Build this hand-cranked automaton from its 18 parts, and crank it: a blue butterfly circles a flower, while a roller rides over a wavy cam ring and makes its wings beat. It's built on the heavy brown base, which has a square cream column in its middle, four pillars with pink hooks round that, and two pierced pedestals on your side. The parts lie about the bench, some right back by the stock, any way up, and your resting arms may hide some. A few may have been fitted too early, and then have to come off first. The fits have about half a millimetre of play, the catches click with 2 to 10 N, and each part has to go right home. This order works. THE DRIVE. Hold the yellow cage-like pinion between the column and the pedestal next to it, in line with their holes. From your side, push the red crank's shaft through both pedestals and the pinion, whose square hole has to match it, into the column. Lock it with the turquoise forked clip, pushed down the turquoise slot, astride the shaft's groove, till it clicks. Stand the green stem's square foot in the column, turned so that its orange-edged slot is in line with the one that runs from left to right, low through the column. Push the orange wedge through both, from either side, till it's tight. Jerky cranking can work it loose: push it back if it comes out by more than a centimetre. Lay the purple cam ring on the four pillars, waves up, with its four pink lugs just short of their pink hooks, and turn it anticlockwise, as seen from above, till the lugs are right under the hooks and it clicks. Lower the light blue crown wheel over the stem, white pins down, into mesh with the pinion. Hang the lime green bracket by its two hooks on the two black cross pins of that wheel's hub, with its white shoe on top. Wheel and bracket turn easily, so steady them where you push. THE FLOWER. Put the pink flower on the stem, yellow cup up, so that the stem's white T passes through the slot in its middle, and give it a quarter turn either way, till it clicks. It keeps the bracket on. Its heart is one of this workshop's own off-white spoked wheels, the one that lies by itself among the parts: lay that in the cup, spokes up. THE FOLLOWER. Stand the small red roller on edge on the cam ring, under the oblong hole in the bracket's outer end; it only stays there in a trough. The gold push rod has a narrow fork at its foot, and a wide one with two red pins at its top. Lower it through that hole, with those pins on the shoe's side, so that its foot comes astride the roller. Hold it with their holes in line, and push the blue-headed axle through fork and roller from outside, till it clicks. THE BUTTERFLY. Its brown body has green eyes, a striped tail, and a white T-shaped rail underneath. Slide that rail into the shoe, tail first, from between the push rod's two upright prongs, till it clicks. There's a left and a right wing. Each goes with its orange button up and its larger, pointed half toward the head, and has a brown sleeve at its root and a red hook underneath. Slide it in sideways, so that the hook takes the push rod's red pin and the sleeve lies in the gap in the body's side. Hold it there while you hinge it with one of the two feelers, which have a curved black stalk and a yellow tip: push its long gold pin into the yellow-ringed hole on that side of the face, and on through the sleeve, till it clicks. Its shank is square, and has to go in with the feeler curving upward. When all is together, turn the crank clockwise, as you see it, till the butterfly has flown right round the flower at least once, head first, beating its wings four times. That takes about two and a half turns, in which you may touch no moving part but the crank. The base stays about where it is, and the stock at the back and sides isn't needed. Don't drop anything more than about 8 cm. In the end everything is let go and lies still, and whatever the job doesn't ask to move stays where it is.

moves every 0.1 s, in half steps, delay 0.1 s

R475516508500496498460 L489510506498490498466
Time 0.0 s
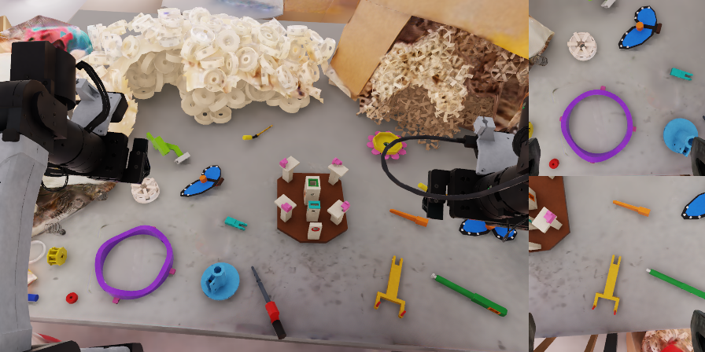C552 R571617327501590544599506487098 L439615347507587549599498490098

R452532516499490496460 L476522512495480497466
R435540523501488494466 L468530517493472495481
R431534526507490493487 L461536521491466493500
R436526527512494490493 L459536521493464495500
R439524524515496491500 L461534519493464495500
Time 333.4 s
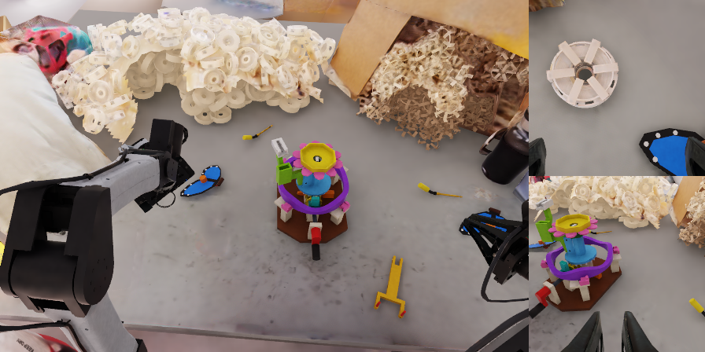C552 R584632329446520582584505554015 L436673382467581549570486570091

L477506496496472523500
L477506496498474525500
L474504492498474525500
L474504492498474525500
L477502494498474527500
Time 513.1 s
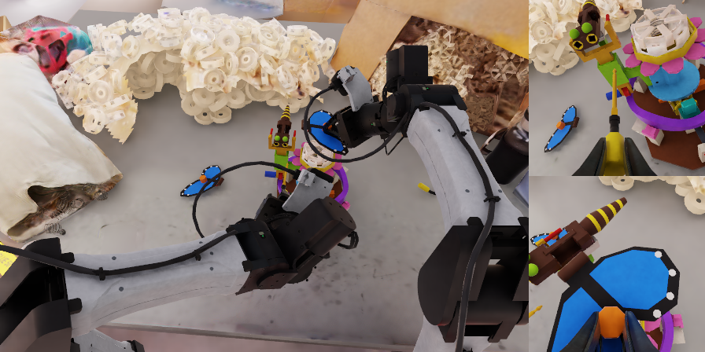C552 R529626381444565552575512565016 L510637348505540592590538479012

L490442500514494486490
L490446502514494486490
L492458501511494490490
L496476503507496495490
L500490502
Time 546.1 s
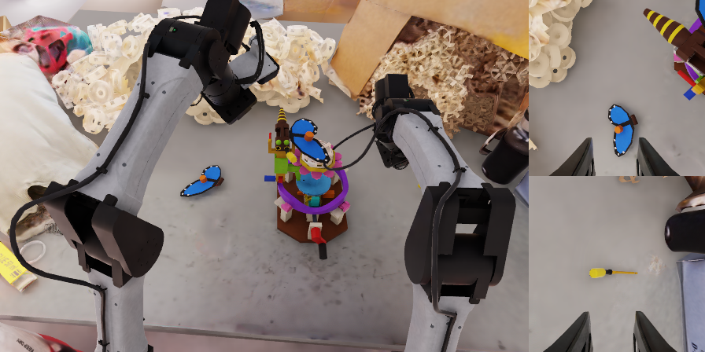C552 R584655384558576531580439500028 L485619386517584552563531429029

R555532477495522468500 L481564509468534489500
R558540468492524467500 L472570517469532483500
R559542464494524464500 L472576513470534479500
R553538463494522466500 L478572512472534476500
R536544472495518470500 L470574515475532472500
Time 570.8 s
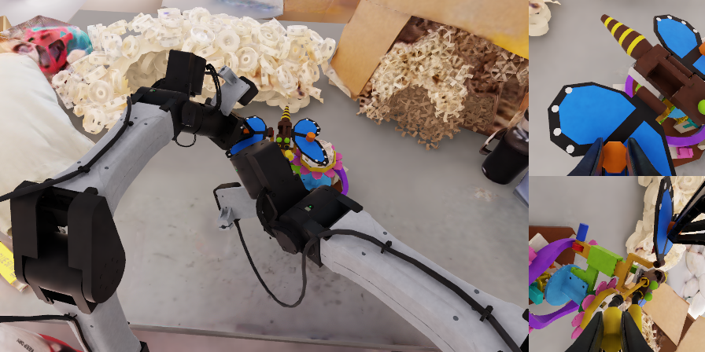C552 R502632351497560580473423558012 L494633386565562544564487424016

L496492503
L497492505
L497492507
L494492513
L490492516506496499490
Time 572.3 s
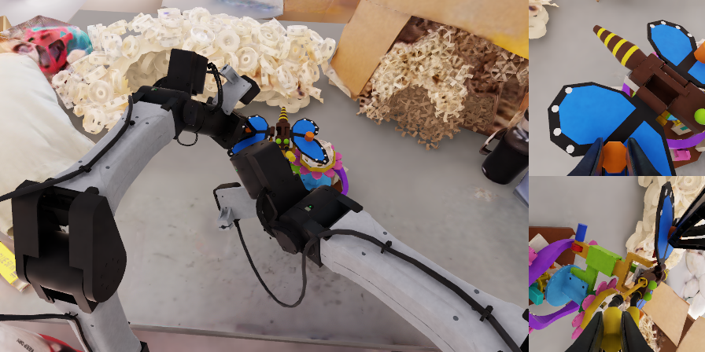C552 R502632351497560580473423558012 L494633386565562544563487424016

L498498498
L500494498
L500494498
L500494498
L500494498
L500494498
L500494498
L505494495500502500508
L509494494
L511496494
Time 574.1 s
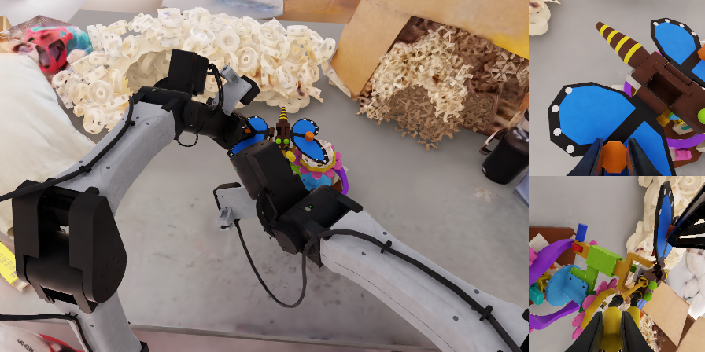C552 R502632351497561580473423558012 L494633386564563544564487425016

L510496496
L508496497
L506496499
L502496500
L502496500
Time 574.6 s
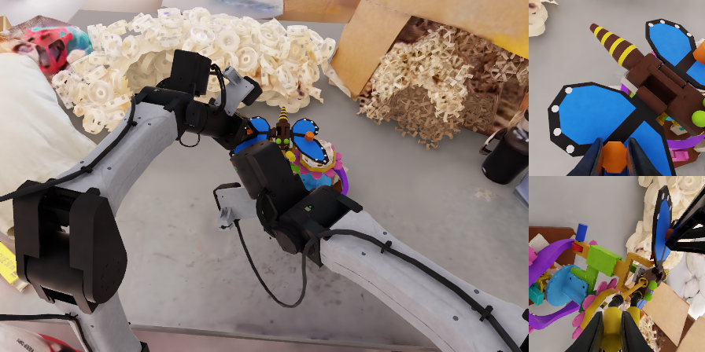C552 R502632351497561580473423558012 L496633385565563544564487424016

L502496500
L502496500
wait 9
L504498499
L504502501
L506502501
L508502501
R498500500500502502490 L508502501
R496500501 L508502501
R494500501 L508502501500500502500
R496500503500504500490 L506500501
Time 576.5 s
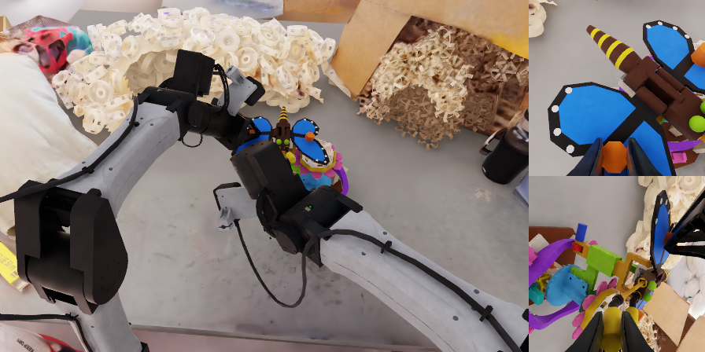C552 R502632351497560580474423558012 L497633385564563544564487424016

R495500505 L507500503
R493500505500506500490 L505500503500498502500
R493500507500506500490 L505500503
R491500508500506500490 L504502501
R493500507 L504500501
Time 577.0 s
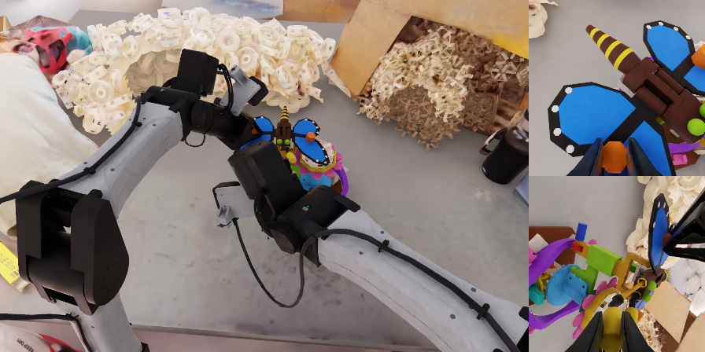C552 R502632352499560580475422558012 L498633385563564544564489424016

R495500505
R494500503
R496500503
R496498503 L499500504
R496500503
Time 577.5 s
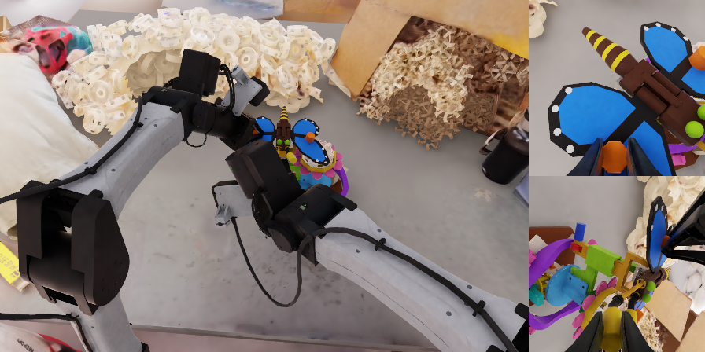C552 R502632352500560580476422558012 L498633385563564544564489424016

hold
L499500504
L499502504
L501502504
L501502504
L499502504
L499502504
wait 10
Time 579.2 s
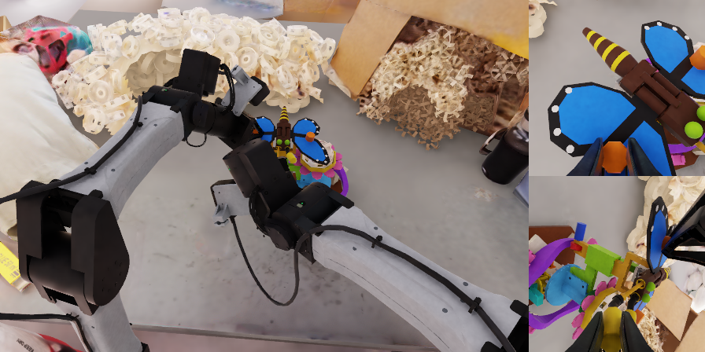C552 R502632352500560580476423558012 L498633385563564544564489424016

hold
hold
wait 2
R500500502500500500507 L502502498500500502500
R503500506
R503500508502502500500 L500502500503500504500
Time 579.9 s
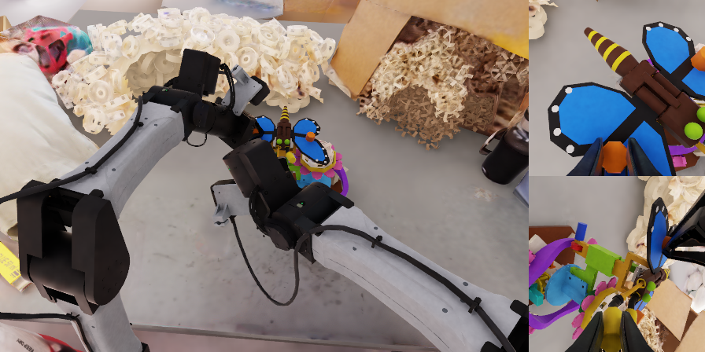C552 R502632352500560580476423558012 L498633385563563545564489424016

R504500510 L498504500
R504502510 L498504500
R504502512502504502500 L498504500
R504502513 L498504498
R506502513504504501500 L500504498
R506500513 L499504496
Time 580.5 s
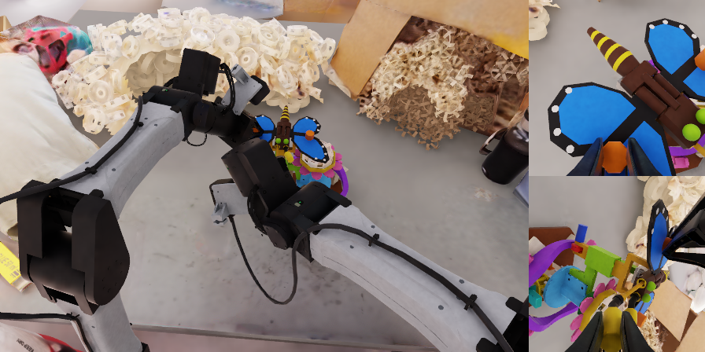C552 R501633353501560580476422558012 L498633386563563546565490425016

R504500513 L499504494
R505500515 L499504494
R505500517 L499504494
R505500517 L499504494
R507498517 L499502494
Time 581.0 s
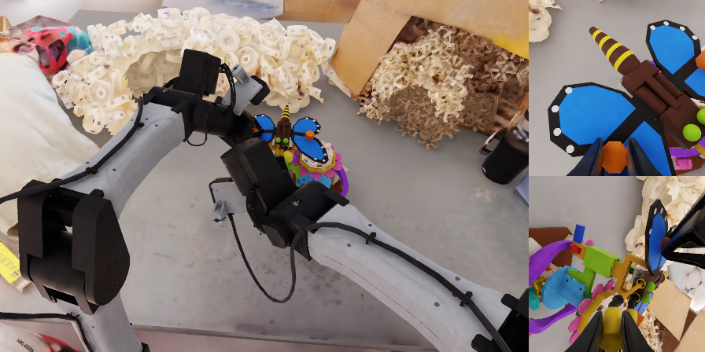C552 R501633354501559581477422558013 L498633386562563546565491424016

R507498517 L499502494
R507498517 L499502494
R507498515 L499502494
R506498513 L499502494
R506498511 L499502494
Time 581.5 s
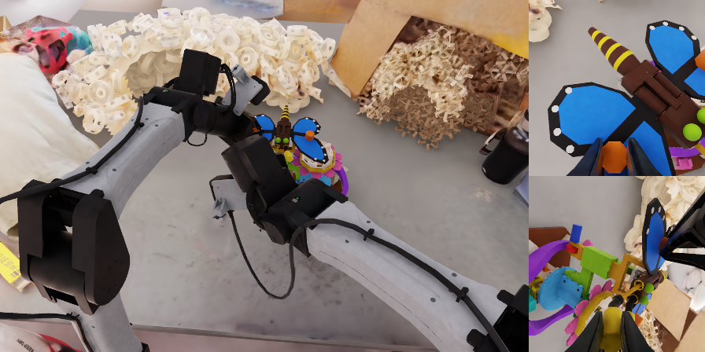C552 R501633355501559581477422558013 L498633386562563546565492424016

R506498511 L499502494
R506500511 L501502494
R506500509 L501502494
R502500502 L499500496
hold
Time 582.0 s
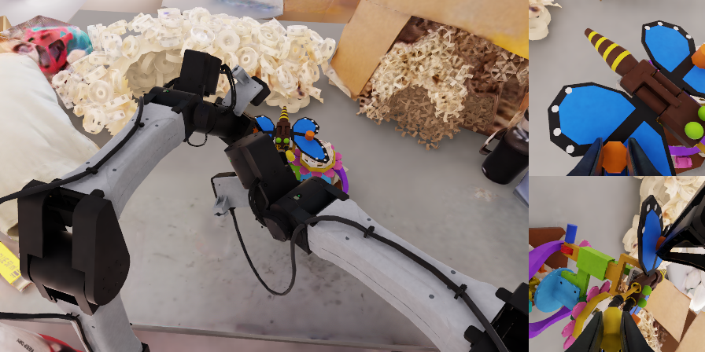C552 R501633357501559581477421557013 L498633386562564546565491424016

hold
hold
hold
hold
hold
hold
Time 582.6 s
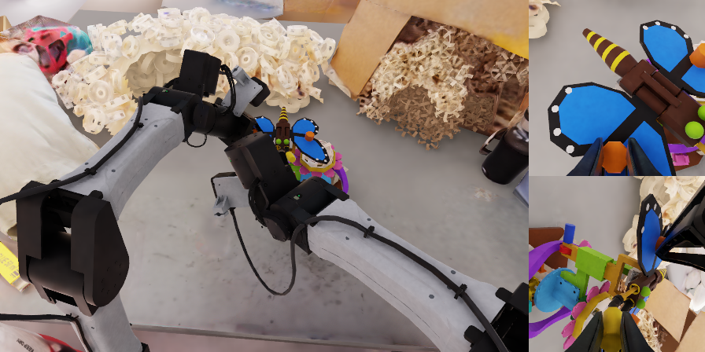C552 R501633357501559581477421557013 L498633385562564545565491424016

R503500504
R503500508
R504498512
R503498516
R503498516
R503498516
R503498516
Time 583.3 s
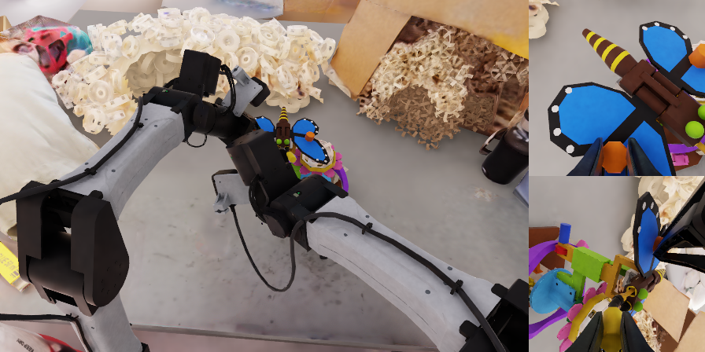C552 R502633359501558581477421557013 L498633385562564545565491424016

R503498516
R502498514
R501498508
R501498504
R501498504
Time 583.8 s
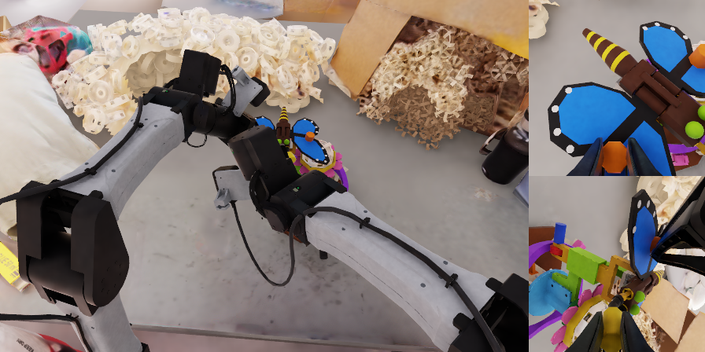C552 R502633361501558581477421557013 L498633385562564545565491424016

R503498504
R501498504
hold
hold
hold
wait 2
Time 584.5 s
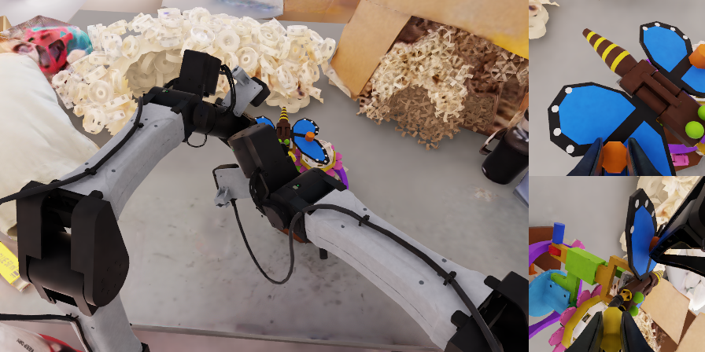C552 R502633361501559581477421557013 L498633385562564545565491424016

R502498502
R501498504
R501498508
R502500510
R502500512500500498500
R502500512
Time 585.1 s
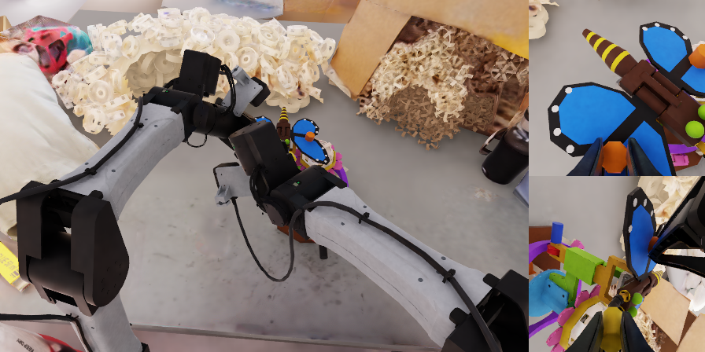C552 R502633362501559581477422558013 L498633385562564545565491424016

R502500514
R502500512500498500500
R504498512 L502502498
R504496512502500500500 L505504493498502502500
R504496512 L506506489496502501500
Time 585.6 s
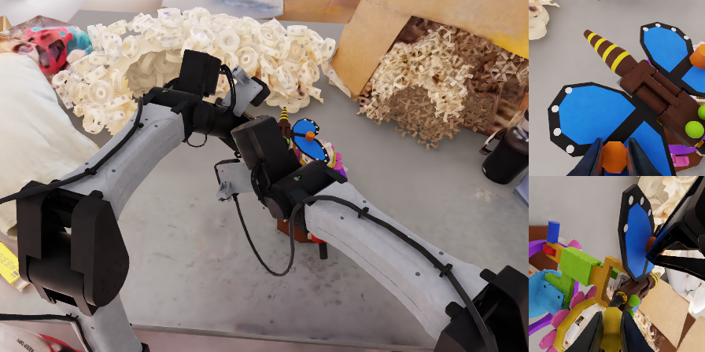C552 R502632364500560580476422558013 L498633385562564546565491424016

R504494512504504501500 L508508485494504501500
R506492511504504501500 L509508480492504501500
R506490511507504503500 L510510476492506501500
R506488513507506503500 L512512474490508502500
R509486515507506503500 L513514469490508502500
R509486515507506503500 L513514469490508502500
R509486515509506503500 L513514469490508502500
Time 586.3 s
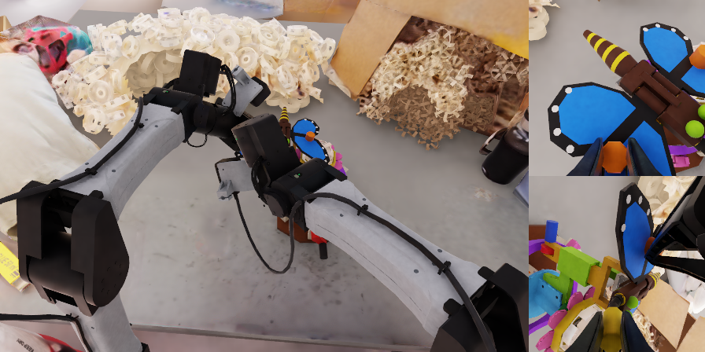C552 R503632364501560580476422558013 L498633385562563546564491424016

R506486513509506503500 L511514468488508502500
R506488513509506503500 L511514468488508502500
R506488513509506503500 L511514470488508502500
R506488513509506503500 L511512472490508502500
R506488513509504503500 L510512472490508502500
R504488513507504503500 L510512472490508502500
R504488512507504503500 L508512472490506502500
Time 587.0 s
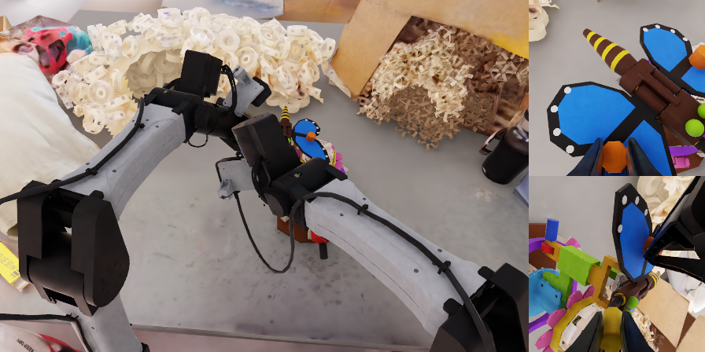C552 R503632365501560580476422558013 L499633385562563546564492424016

R504488512507504503500 L508512472490506502500
R504488512507504503500 L508510472490506502500
R504488512507504503500 L508510472490508502500
R504488512507504503500 L508510472490508500500
R504490510507504503490 L507508479492506501490
R503492506504502501490 L504506485494504501490
R502494502 L502504489494504501485
R502494502 L503504491496504501485
R502496500502502502490 L500502498498502500485
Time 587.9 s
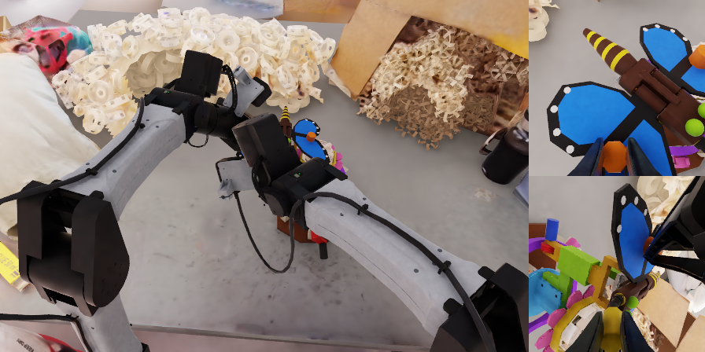C552 R503632365501560580476422558012 L499633385562563546564492424016

R501498496500500500490 L498500502
R501498496 L499500504500500500490
R501500496 L499498504
R501498496
R501498496500500500518 L499500504500500500514
R501498496500500500518 L499500504500500500514
R501498496500500500515 L499498504500500500512
R494502491 L493490517506496499500
R490502489 L489490522506494499500
R492502491 L489490522506494499500
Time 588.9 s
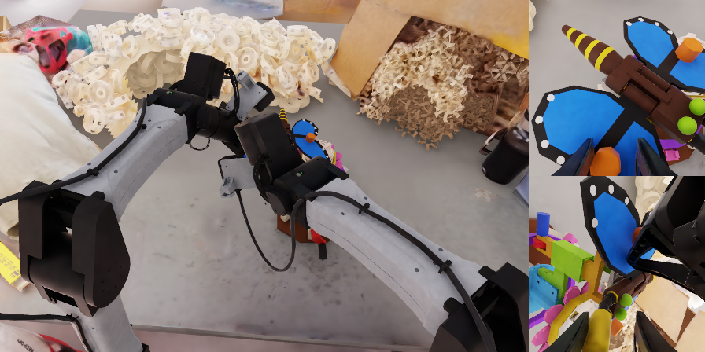C552 R504632365503559581477422558029 L500635382563565542562489423028

R495504493 L493490519506496499500
R495502493 L495490519506496499500
R495504493 L495492517506496499500
R497504492 L496496515
R497504492 L496500511
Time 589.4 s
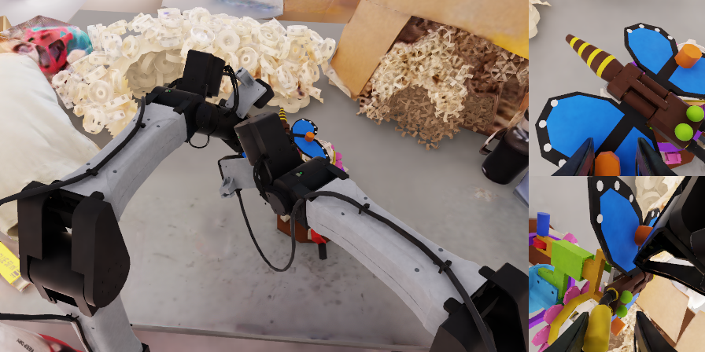C552 R504632365503559581477422558029 L500633384564564543563490423028

R497502492 L497504509
R499502494 L497504505
R501502496 L496502503
hold
hold
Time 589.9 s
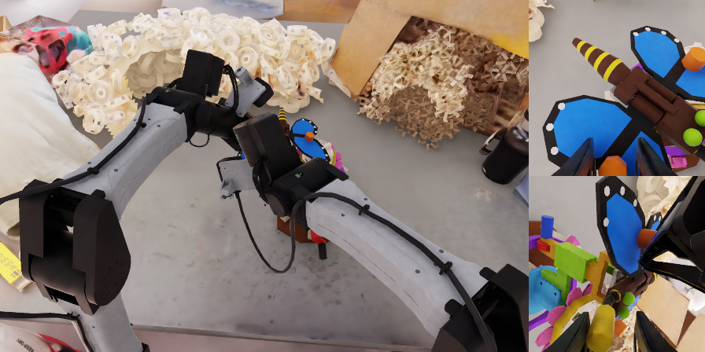C552 R504632364502560580476422558029 L500633385563564544563491423028

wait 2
R496492490
R492486479500498500500
R492476465
R497466456
R508464448499502504500
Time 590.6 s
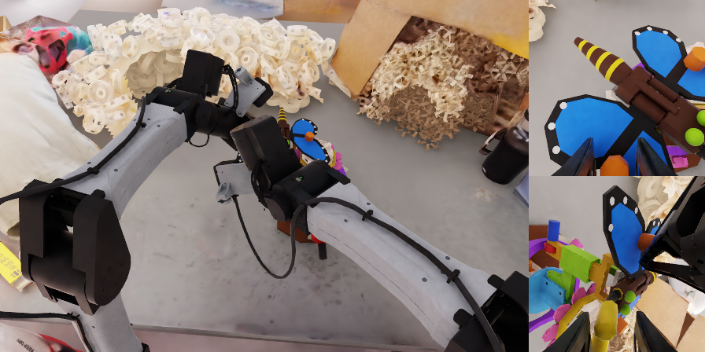C552 R502629360499560580476422558029 L499633385563564545563491423028

R515466443497504509500
R529480444493506521500 L492492501500498500500
R540494447489508532500 L484484503502496500500
R545510452486506539507 L477476496
R544516458483504545507 L473470486
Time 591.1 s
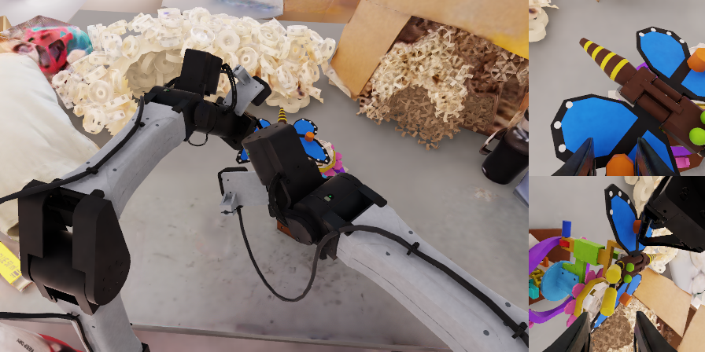C552 R506624348492561579488421560032 L498633386562564546565491424028

R545520464484504547500 L462460464504492499500
R539520469484500549500 L448448446508488499500
R521516480488498537500 L455450447508490499500
R516516485490498536500 L461466436512482498511
R516516489492496538500 L469492426514476498511
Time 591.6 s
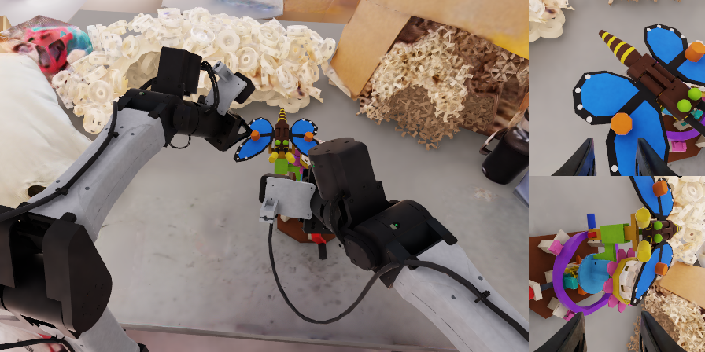C552 R516626341479564574510426566035 L490625380560560553570494428033

R519516491494496536500 L474512429510476498507
R526510496496498537500 L489502435517472495500
R520506497496496539500 L502496441525468492500
R520510499496496535500 L505506442521470492500
R520512501496496535500 L507510446521468492500
